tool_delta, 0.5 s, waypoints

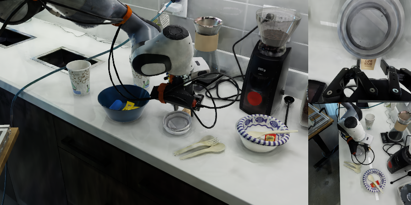R 108 660 1030, 14 94 31, -89 -1 45, 58. Camera 672, 0 52 85, 100 0 0

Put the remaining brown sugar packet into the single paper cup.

R498495507501499500499
